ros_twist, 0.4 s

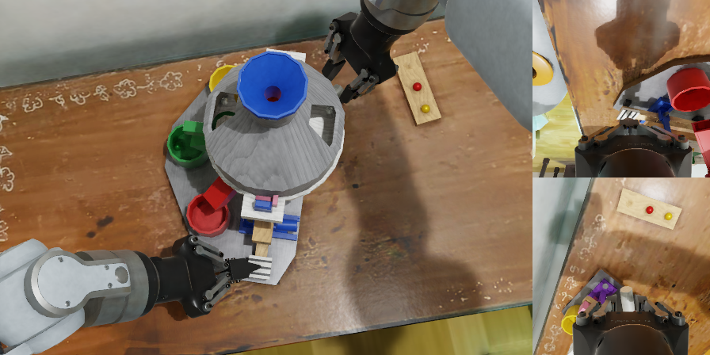R 601 -76 87, -16 26 -95, -83 -56 -1, 28. L 381 25 50, 16 -67 -72, 97 23 0, 0. Camera 308 -7 864, 23 2 -97, 0 -100 -2

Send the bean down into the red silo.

right_twist: {linear: {x: 0.000, y: 0.001, z: 0.000}, angular: {x: 0.00, y: 0.00, z: 0.00}}
right_gripper: {position: 0.031}
left_twist: {linear: {x: -0.001, y: 0.000, z: 0.009}, angular: {x: 0.00, y: 0.00, z: 0.00}}
left_gripper: {position: 0.000}
